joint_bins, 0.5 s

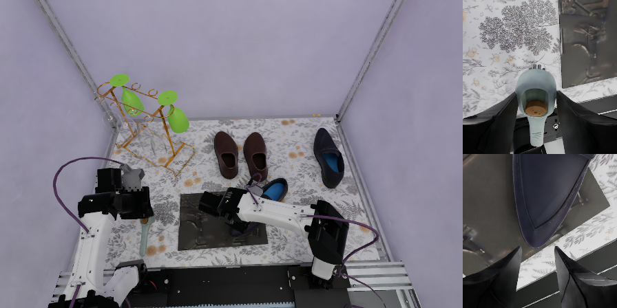R joints 64 102 81 -71 25 100, 174 -35 116, 37 -22 -90, -57 -82 -3, 37. L joints 7 59 54 -62 17 5, 199 285 157, 42 -22 -88, -7 -98 21, 43. Camera -123 -7 973, 56 -1 -83, -2 -100 0

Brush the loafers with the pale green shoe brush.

110 99 100 173 115 26 84 128 128 128 128 128 128 0
